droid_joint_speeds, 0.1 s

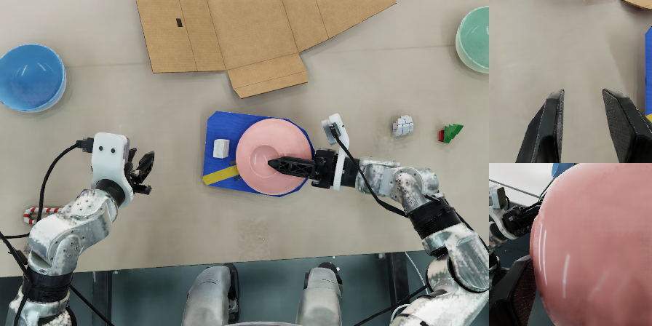R joints -50 -58 48 16 112 45 33, 305 -54 95, 27 93 -24, 32 -32 -89, 61. L joints -27 62 0 -15 -91 62 24, 332 176 89, 71 -30 -64, -25 -95 17, 30. Camera 140 12 826, 22 -1 -98, -5 -100 0

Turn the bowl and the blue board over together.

[0.00, 0.00, 0.00, 0.01, -0.01, 0.01, 0.01, 0.76, -0.01, -0.01, -0.01, -0.01, -0.02, 0.00, 0.02, 0.63]
